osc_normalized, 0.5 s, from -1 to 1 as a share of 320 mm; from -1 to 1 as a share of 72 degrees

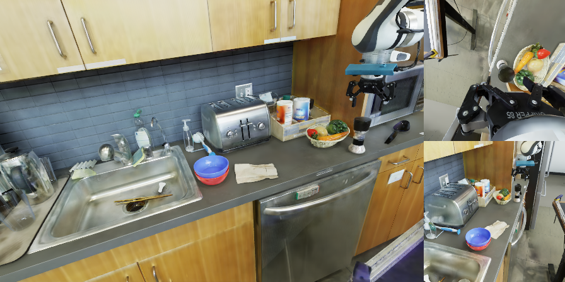R 405 -269 195, -1 0 -100, 98 18 -1, 87. Camera -24 598 493, 83 -37 -42, -46 -88 -12

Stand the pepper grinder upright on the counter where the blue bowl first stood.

[0.002, -0.001, 0.001, 0.000, 0.000, 0.000, -0.99]
